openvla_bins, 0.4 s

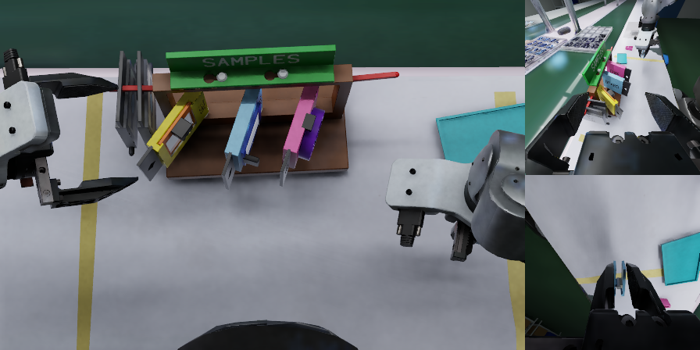R 202 53 786, 0 32 95, 23 -92 31, 15. L -128 -36 684, 88 -13 46, 24 95 -19, 82. Camera 847, -1 -22 -98

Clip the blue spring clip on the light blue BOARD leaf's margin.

89 133 124 128 112 72 0 119 137 129 129 136 121 255
